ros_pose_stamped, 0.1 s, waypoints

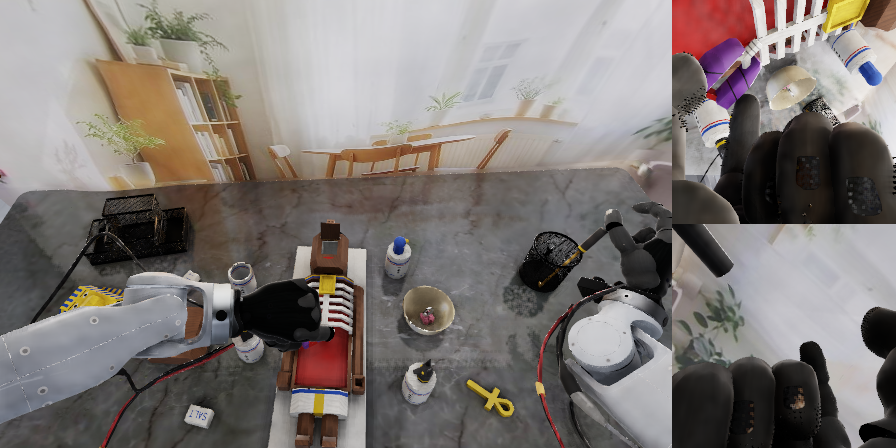R 535 -496 231, 93 25 27, -26 97 1, 38, tips -20 -127 217, -6 -167 203, -6 -114 116, 1 -118 100, 4 -112 83. L 381 26 114, -7 -23 -97, 39 -90 19, 27, tips -14 148 196, -5 176 187, -14 134 98, -5 130 90, 3 129 80. Camera 98 -12 714, 66 -1 -75, -1 -100 0
right_pose: {position: {x: 0.5350, y: -0.4960, z: 0.2306}, orientation: {x: -0.076, y: 0.598, z: 0.107, w: 0.791}}
right_gripper: {position: 0.0380}
right_thumb: {thumb_x: -0.0205, thumb_y: -0.1275, thumb_z: 0.2172}
right_index: {index_x: -0.0060, index_y: -0.1667, index_z: 0.2026}
right_middle: {middle_x: -0.0057, middle_y: -0.1142, middle_z: 0.1161}
right_ring: {ring_x: 0.0011, ring_y: -0.1176, ring_z: 0.0997}
right_little: {little_x: 0.0039, little_y: -0.1124, little_z: 0.0828}
left_pose: {position: {x: 0.3812, y: 0.0262, z: 0.1143}, orientation: {x: 0.973, y: 0.196, z: -0.059, w: 0.108}}
left_gripper: {position: 0.0269}
left_thumb: {thumb_x: -0.0142, thumb_y: 0.1478, thumb_z: 0.1960}
left_index: {index_x: -0.0055, index_y: 0.1756, index_z: 0.1867}
left_middle: {middle_x: -0.0136, middle_y: 0.1343, middle_z: 0.0980}
left_ring: {ring_x: -0.0049, ring_y: 0.1299, ring_z: 0.0904}
left_little: {little_x: 0.0032, little_y: 0.1285, little_z: 0.0804}

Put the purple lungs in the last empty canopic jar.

right_pose: {position: {x: 0.5350, y: -0.4960, z: 0.2306}, orientation: {x: -0.077, y: 0.597, z: 0.107, w: 0.792}}
right_gripper: {position: 0.0400}
right_thumb: {thumb_x: -0.0198, thumb_y: -0.1279, thumb_z: 0.2170}
right_index: {index_x: -0.0057, index_y: -0.1662, index_z: 0.2023}
right_middle: {middle_x: -0.0058, middle_y: -0.1142, middle_z: 0.1159}
left_pose: {position: {x: 0.3972, y: 0.0424, z: 0.1331}, orientation: {x: 0.939, y: 0.277, z: -0.098, w: 0.177}}
left_gripper: {position: 0.0061}
left_thumb: {thumb_x: -0.0143, thumb_y: 0.1477, thumb_z: 0.1960}
left_index: {index_x: -0.0056, index_y: 0.1758, index_z: 0.1868}
left_middle: {middle_x: -0.0135, middle_y: 0.1343, middle_z: 0.0982}
left_little: {little_x: 0.0031, little_y: 0.1286, little_z: 0.0803}
